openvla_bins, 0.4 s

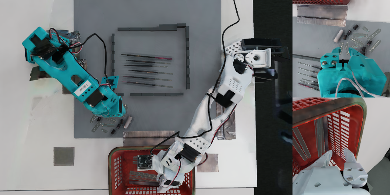R 31 213 768, -36 58 73, -1 78 -63, 19. L -67 38 816, 21 24 95, -98 11 19, 16. Camera 865, -2 -1 -100

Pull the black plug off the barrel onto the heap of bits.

130 102 98 104 125 142 42 132 96 120 126 130 95 35
